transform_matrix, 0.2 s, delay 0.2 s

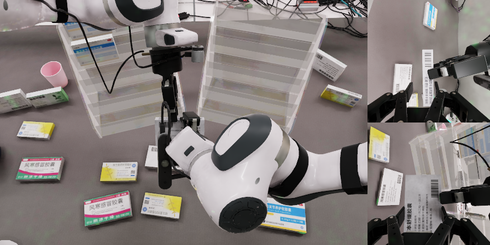R 309 23 197, 73 26 -63, 65 -3 76, 74. L 348 50 220, -64 -8 -76, -76 0 64, 50. Camera -23 2 799, 52 3 -86, 0 -100 -4
right matrix: -0.178 0.655 0.735 0.309 0.966 -0.027 0.258 0.023 0.189 0.756 -0.627 0.197; gripper: 0.074
left matrix: 0.049 -0.764 -0.643 0.348 -0.997 0.003 -0.080 0.050 0.063 0.645 -0.762 0.220; gripper: 0.050

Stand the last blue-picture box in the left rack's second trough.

right matrix: -0.195 0.647 0.737 0.325 0.967 0.003 0.254 0.025 0.162 0.763 -0.626 0.201; gripper: 0.064
left matrix: 0.049 -0.765 -0.643 0.348 -0.997 0.003 -0.080 0.050 0.063 0.645 -0.762 0.220
